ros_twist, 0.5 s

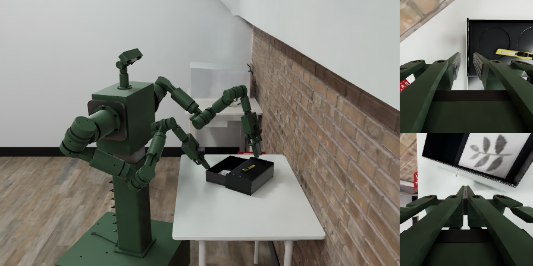R 427 134 47, 38 45 -81, 17 -89 -42, 0. L 673 240 108, 30 -10 -95, -31 -95 0, 27. Base. Head 0 50. Camera 932 -1601 893, -28 90 -34, 95 30 0

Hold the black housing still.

right_twist: {linear: {x: 0.000, y: 0.000, z: 0.000}, angular: {x: 0.00, y: 0.00, z: 0.00}}
right_gripper: {position: 0.000}
left_twist: {linear: {x: 0.002, y: -0.002, z: -0.012}, angular: {x: 0.00, y: 0.00, z: 0.00}}
left_gripper: {position: 0.027}
cmd_vel: {linear: {x: 0.000, y: 0.000}, angular: {z: 0.000}}
head: {pan: 0.00, tilt: 0.00}
